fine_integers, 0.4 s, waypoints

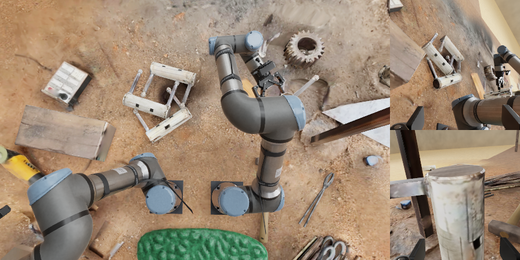R 466 -365 211, -79 -55 -26, -55 83 -8, 87. L -14 602 478, 69 -56 -47, 4 -61 79, 88. Camera 80 3 1257, 21 1 -98, 2 -100 -1
46641,-36450,21100,4874,-18001,4821,8703,-1424,60169,47756,21147,4597,8165,8759

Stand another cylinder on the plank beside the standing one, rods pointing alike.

50161,-31721,27125,-176,-19302,8552,8760,-1433,60186,47758,21142,4586,8177,8760
